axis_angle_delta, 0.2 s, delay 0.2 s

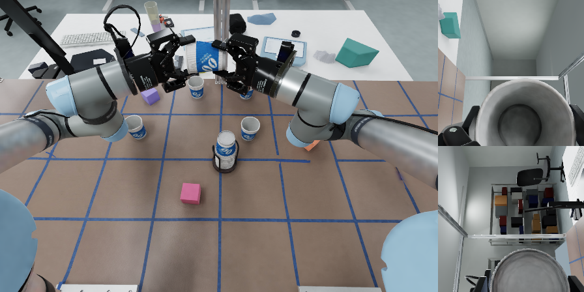R 626 13 428, 49 87 -1, -1 0 -100, 72. L 637 63 429, 51 -86 0, 0 0 100, 80. Camera 201 0 734, 49 0 -87, 1 -100 0

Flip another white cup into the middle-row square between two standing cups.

right position: 0.0 -4.3 0.0; gripper: 8.8
left position: 0.0 0.0 0.1; gripper: 8.0
